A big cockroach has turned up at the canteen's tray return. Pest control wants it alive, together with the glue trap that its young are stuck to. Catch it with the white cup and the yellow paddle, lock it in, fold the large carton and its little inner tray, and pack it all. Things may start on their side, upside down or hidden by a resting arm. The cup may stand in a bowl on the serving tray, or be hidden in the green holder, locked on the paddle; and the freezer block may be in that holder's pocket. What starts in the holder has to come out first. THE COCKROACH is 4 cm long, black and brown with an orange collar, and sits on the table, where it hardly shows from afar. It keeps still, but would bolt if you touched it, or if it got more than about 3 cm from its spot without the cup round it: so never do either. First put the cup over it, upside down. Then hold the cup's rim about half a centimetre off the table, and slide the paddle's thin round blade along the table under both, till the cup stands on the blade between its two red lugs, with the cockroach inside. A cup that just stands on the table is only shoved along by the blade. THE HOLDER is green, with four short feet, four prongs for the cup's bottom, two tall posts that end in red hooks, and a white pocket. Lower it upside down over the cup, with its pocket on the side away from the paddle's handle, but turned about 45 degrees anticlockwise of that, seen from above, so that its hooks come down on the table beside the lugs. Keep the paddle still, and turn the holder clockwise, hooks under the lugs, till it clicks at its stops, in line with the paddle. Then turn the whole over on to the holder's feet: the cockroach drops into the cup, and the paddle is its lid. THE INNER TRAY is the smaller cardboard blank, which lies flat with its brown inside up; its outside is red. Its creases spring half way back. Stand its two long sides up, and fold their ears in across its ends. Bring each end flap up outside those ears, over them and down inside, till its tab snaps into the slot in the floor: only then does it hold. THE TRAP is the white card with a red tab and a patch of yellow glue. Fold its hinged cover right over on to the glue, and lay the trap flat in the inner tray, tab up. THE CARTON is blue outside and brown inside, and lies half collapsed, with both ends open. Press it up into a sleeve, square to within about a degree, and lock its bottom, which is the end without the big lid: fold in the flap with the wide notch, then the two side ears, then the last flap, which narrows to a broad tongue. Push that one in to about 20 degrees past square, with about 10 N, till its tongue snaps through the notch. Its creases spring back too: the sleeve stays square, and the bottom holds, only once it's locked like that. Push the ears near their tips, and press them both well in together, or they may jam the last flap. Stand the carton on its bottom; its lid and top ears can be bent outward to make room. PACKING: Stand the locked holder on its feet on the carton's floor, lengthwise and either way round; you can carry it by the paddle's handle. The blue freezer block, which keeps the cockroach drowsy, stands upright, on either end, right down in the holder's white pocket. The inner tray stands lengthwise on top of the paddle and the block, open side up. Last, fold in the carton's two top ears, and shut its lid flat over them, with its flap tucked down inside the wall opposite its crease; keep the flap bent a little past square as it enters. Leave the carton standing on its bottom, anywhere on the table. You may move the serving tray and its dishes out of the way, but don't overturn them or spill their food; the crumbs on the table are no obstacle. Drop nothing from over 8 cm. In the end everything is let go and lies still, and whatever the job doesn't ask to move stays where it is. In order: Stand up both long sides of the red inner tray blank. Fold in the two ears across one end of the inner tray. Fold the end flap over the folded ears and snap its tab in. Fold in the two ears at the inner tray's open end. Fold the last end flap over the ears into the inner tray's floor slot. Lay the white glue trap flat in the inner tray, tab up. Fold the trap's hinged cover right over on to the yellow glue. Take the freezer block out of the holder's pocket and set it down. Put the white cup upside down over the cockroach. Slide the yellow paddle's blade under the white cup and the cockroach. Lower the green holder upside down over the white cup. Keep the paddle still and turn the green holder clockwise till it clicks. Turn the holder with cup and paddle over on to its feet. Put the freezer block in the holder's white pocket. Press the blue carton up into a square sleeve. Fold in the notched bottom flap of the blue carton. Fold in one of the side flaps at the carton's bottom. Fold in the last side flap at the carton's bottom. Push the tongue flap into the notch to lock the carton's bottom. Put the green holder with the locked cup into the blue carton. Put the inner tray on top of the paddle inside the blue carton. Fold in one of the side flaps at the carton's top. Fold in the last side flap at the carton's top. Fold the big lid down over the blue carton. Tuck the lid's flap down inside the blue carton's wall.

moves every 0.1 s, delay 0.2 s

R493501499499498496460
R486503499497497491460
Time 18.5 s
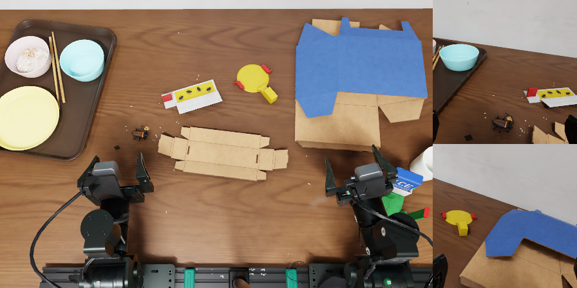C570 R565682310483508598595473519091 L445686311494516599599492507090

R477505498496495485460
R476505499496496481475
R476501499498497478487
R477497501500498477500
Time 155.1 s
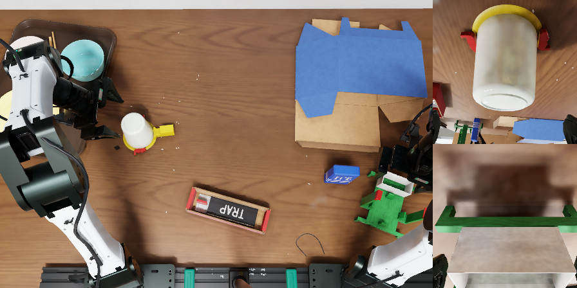C570 R603717301490596475592499461090 L439701337555583499500502600088

R498506497
R498505497
R498505497
R498505497
R498505497
R498505497
R498505497
R498504498
R499503498
R499503499
R499503499
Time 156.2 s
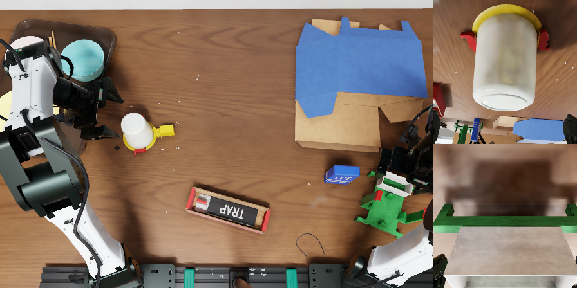C570 R603717301490596475592499461090 L439701337555583499500502600088

R499502499499500501466 L515491499504504496500
R499502499499500501466 L530483499508507492500
R500502500499500501484 L545471501514511488500
R499501500499500501487 L552458505520513486500
R499501500499500501487 L555447508524514484500
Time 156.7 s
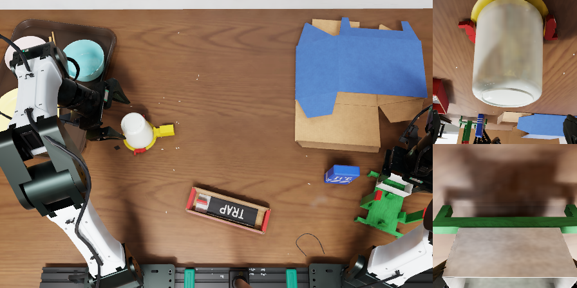C570 R603717301490596475592499461070 L447701336561579496507500600088

R500502500500500501487 L556445507525515483500
R502488503501500499490 L556445508525515482500
R503474506503500499490 L555443509526515482500
R496455511509496499490 L555441508526515481500
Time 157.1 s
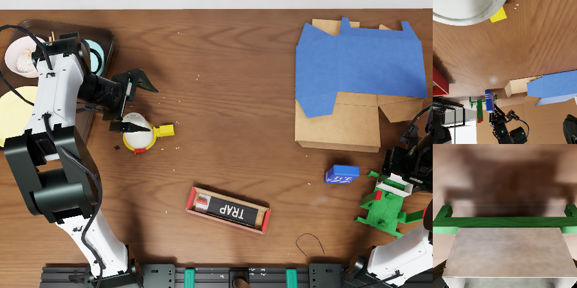C570 R603717301490596475592499461070 L463690339571571501519480596088

R489439517516493498490 L555438508527515481500
R479427521525488498490 L555440508526515480500
R472425523529485499490 L555443507524515480500
R467425521531483500490 L538452506519510484500
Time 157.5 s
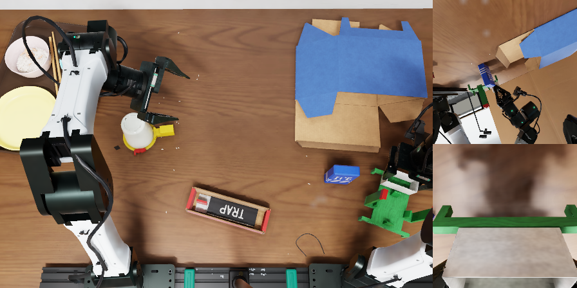C570 R601703302492598483594501465070 L483678342584555501530453583088

R465426519530482501490 L522462505514506489500
R459430520533479502490 L508474503508502493500
R454433522536476502490 L502479503507501496500
R445450521536472504490 L501483502506501497500
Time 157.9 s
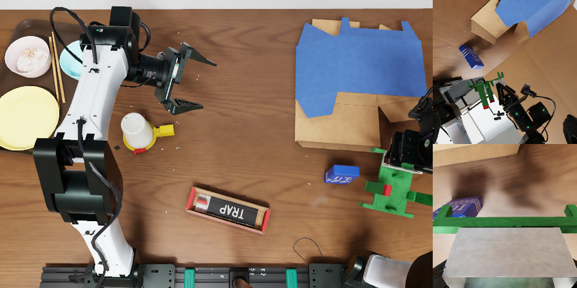C570 R593684306494599508598507480070 L493670343589545499531440574088

R441464522537470505490 L500484502506500498500
R436480518534468506490 L500485502505500498500
R434490513531468507490 L500485501504500498500
R434490513531467507490 L500485501504500498500
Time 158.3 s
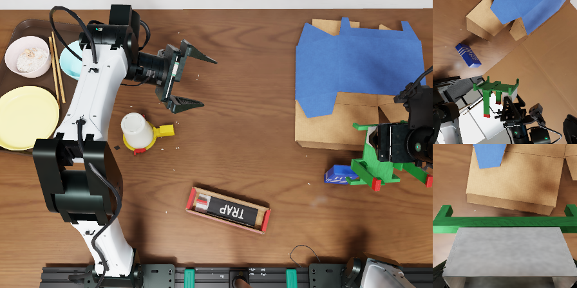C570 R576670315485586549598508516070 L493669344590544500530438572088

R435490511531467506490 L500486501504500498500
R435490510531467505490 L500486501504500498500
R435491508531467505490 L500486501504500498500
R436494508529467504490 L500486501504500498500
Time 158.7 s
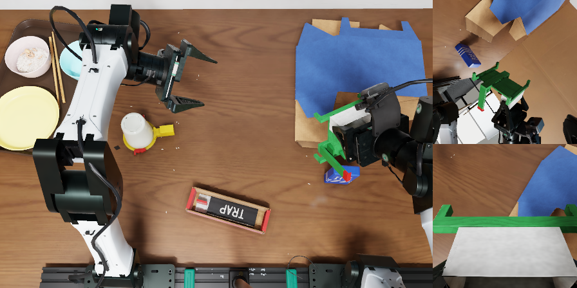C570 R557668323463561570587498548070 L493669344590544500530438572088

R437498507528467504490 L500486501504500498500
R437499507528467503490 L500487501504500499500
R437502505527467502490 L499489500503500499500
R437497506529467501490 L499492499
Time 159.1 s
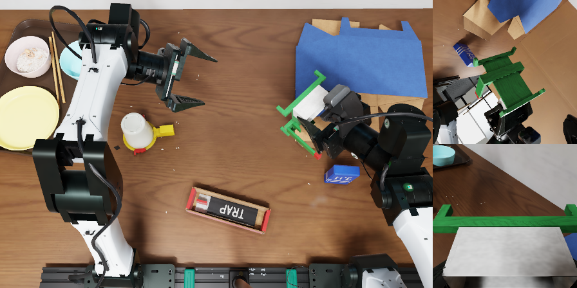C570 R539665330438531572569476569070 L494668344591542500530436571088

R438492507531467501490 L499493499
R439495506531467500490 L499494499
R440499506530467500490 L499494499
R455498505523474500490 L499494499
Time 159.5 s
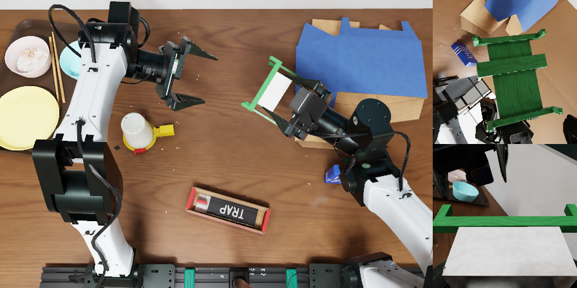C570 R523665336420508559550454573070 L494667344591542500530436571088

R469498502516482499490 L499494499
R482493497510489500490 L498494499
R486487496508492500490 L499494499
R489485497506495501490 L499494499
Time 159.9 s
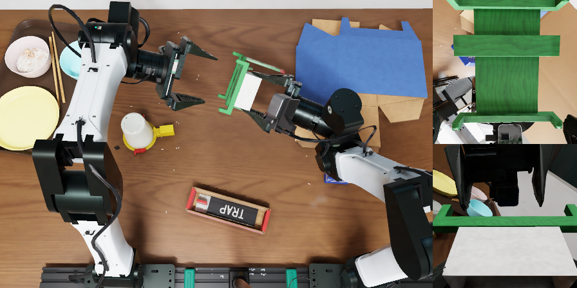C570 R511670339408499540532439572070 L494667344591542500530436571088

R490485498505496501490 L499494499
R491486498505496501490 L499494499
R492486499505497501490 L499494499
R492486499504497501490 L499495499
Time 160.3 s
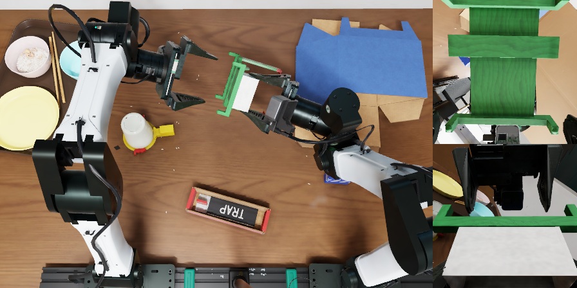C570 R511669339408498538531437572070 L494667344591542500530435570088

R492486499504497501490 L499495498
R492486499504497501490 L499495498
R492486499504497501490 L499495498
R492486499504497501490 L499495498
R492486499504497502490 L499495498
R493488499503497501490 L498495499
R496493499 L499495498
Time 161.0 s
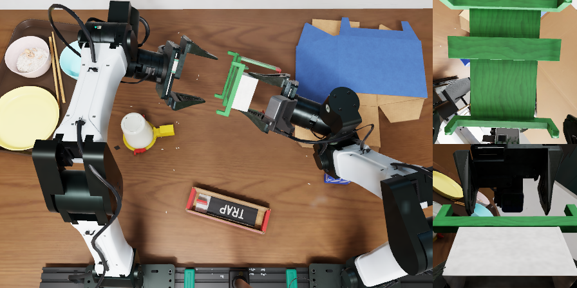C570 R510668339407498537530436571070 L494667344591542501530435570088

R497494500 L499495499
R497495500 L499495499
R497495500 L499495499
R498496500 L499495499
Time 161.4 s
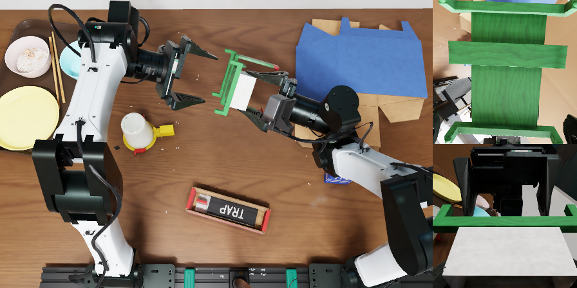C570 R509667338407497535529435570070 L494667344591542501530435570088

R498496500 L499495499
R498496500 L499495499
R498496500 L499495499
R498496500 L499495499
R498496500 L499496499
R498497500 L500497499
R499498500
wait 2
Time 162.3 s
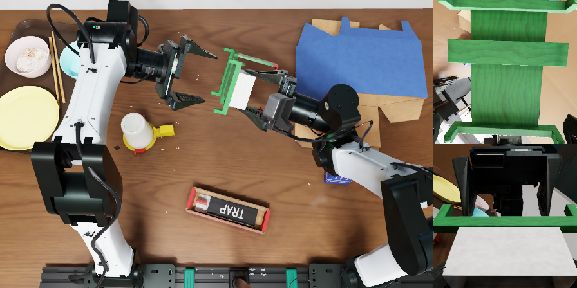C570 R509666339406496535529435570070 L494666344591542501530434569088

hold
L506506500497500499500
L513513500495501497500
L520515500495501497500
L526517496493501497500
L527517496492500499500
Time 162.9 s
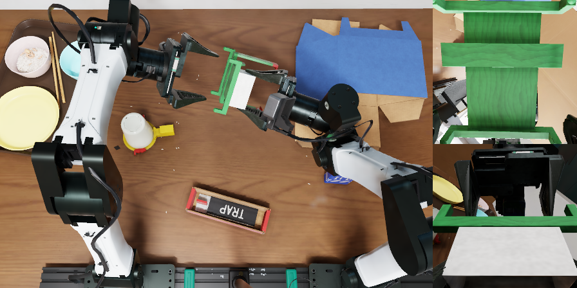C570 R509666339406496535529435570070 L495666345591541502529432567088

L526516496492499500500
L519512497493498500500
L513510496493498501500
L506510497493498501500
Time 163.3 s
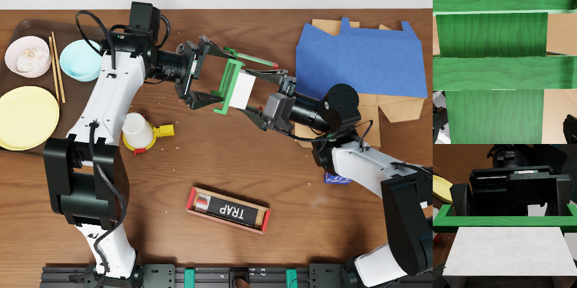C570 R509666339406496535529435570070 L504669346592538500528430566088

L503509497494499502500
L502510497495499502500
L502509498496499502500
L502509498497499502500
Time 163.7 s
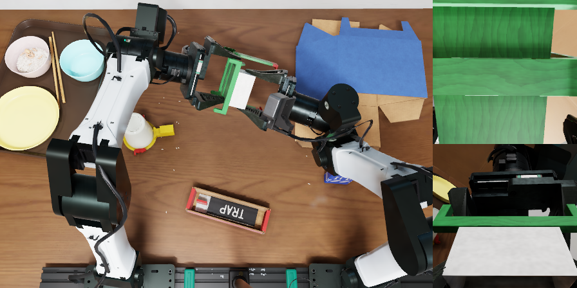C570 R509666339406496535529435570070 L506669346593538500527432568088

L502509498497499502500
L502509498497500502500
L502509497497500502500
L502509498497500502500
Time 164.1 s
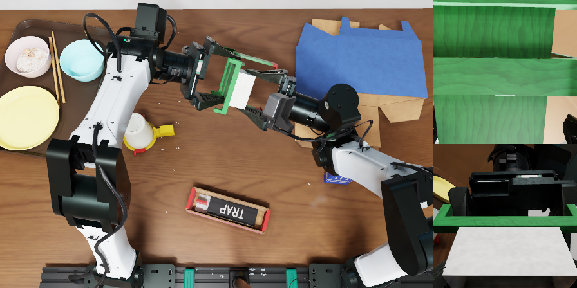C570 R509666339406496535529435570070 L506669346593537500527433569088

L502509498
L502509498
L502509498
L502509498
L502509498
L501509499
L501509499
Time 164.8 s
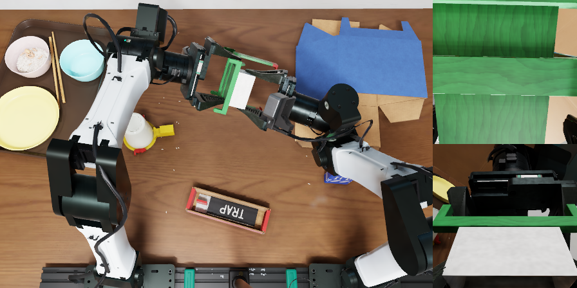C570 R509666339406496535529435570070 L506669345593538500527433569088

L501509499
L500509499
L501509499
L501509499
L501509499
L500509499
L500509499
L500509499
L500509499
L500512499497499502500
L500515499496499502500
L500514499497499502500
L501511500497499502500
L501506500498499501500
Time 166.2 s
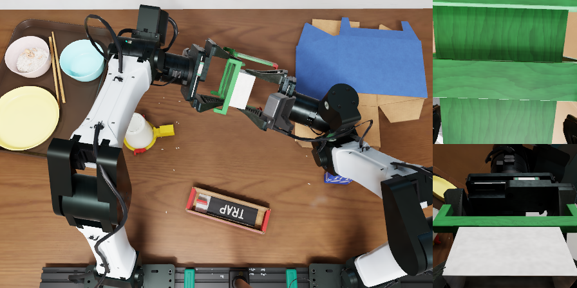C570 R509666339406496535529435570070 L506670345592538500528434570088

L500502500499500500500
L500502500
L500502500
L500502500
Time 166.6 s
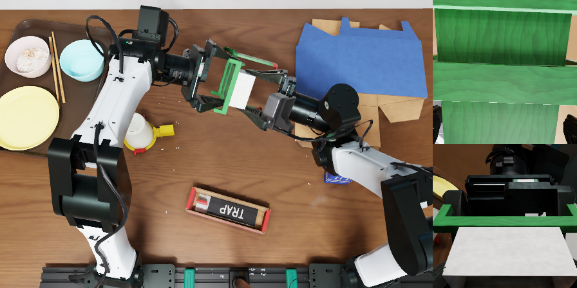C570 R509666339406496535529435570070 L506671345592538500528434570088

L500502500
L500502500
L500502500
L500502500
L500502500
L500502500
L500502500
L500502500
L500502501
L500502500
L500502501
hold
hold
hold
L500502501
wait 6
L500501501500500500468
L500501500500500500468
L500500500500500500485
L500499500500500500486
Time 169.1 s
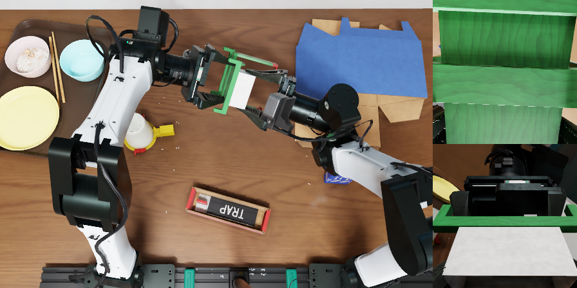C570 R509666339406496535529435570070 L506671345592539499528435571071

L500499500500500500486
L500499501500500500486
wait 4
R500500499501500500521 L501496500501500499490
R500500499501500500521 L501493499502500498490
R511501495500501500514 L501493499
